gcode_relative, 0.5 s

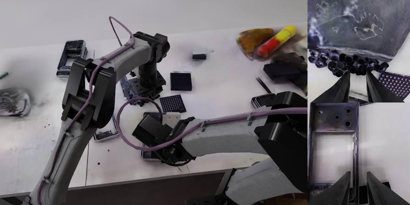R 202 -104 29, 49 -9 -87, -17 -98 0, 23. L 398 -71 24, 1 -3 -100, 33 -94 3, 22. Camera -123 -8 706, 59 -9 -81, -14 -99 0

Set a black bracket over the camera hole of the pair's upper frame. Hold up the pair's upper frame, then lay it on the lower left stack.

T1 G91 G1 X0.8 Y-0.1 Z0.4 A0.1 B-0.4 C-0.3 S22.2
T2 G91 G1 X0.1 Y-0.1 Z-1.0 A0.0 B0.0 C0.0 S22.3
